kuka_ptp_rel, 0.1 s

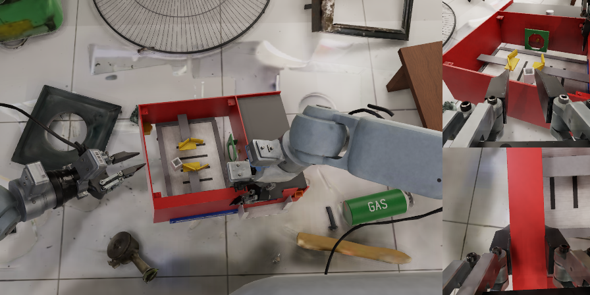R joints -11 55 -62 93 24 -30 -42, 303 36 169, -19 48 -85, 98 19 -12, 25. L joints 62 -11 17 -98 -47 -16 27, 366 227 260, 43 -74 -51, -86 -51 2, 26. Camera 105 62 1183, 30 -1 -96, -2 -100 0

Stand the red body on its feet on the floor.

R: PTP_REL {A1 0.07, A2 1.29, A3 -1.31, A4 -0.70, A5 -1.60, A6 -0.13, A7 0.28}
R: GRIP(0.2)
L: GRIP(25.8)
